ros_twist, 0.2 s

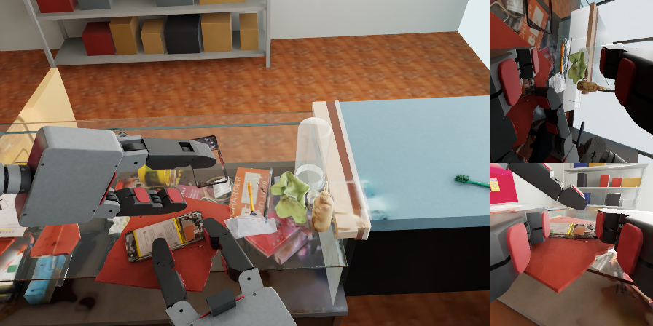R 460 115 17, 91 42 -5, 42 -91 -1, 83. L 545 104 95, 44 -74 -51, 5 -55 84, 106. Camera -3 -2 676, 71 0 -71, -3 -100 -3

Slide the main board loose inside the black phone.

right_twist: {linear: {x: -0.024, y: 0.013, z: -0.002}, angular: {x: 0.01, y: 0.01, z: 0.01}}
right_gripper: {position: 0.094}
left_twist: {linear: {x: 0.000, y: 0.000, z: 0.000}, angular: {x: 0.00, y: 0.00, z: 0.00}}
left_gripper: {position: 0.106}
